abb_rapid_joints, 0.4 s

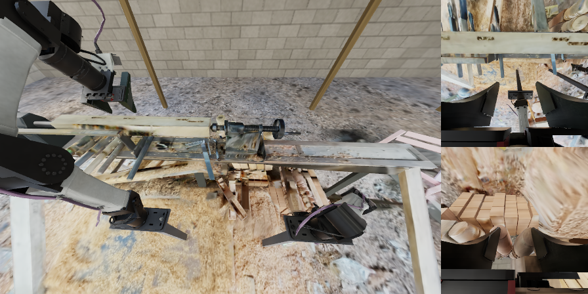R joints -62 209 106 12 -3 116, 162 -542 -493, 5 5 -100, -4 100 5, 74. L joints 12 85 111 -86 6 9, 279 378 323, 50 0 -86, 2 -100 2, 87. Camera -91 1 564, 65 5 -76, 6 -100 -2
T_ROB_R: MoveAbsJ [-62.1,209.3,106.1,12.0,-3.4,115.7], vmax, fine, tool0;
T_ROB_R: g_MoveTo 74.0;
T_ROB_L: MoveAbsJ [12.2,85.3,110.8,-86.0,6.2,8.8], vmax, fine, tool0;
T_ROB_L: g_MoveTo 87.0;

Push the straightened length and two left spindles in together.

T_ROB_R: MoveAbsJ [-59.8,209.2,108.5,12.3,-3.2,117.4], vmax, fine, tool0;
T_ROB_R: g_MoveTo 73.8;
